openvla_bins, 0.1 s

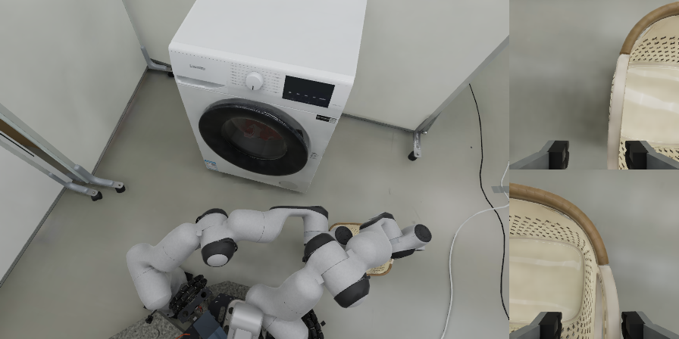R 629 362 1245, 1 44 90, 100 5 -4, 44. L 334 363 1234, 2 43 90, 100 1 -3, 42. Camera 1444, 0 -45 -89

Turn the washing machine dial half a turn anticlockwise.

128 127 126 128 128 128 145 127 126 124 128 128 128 142
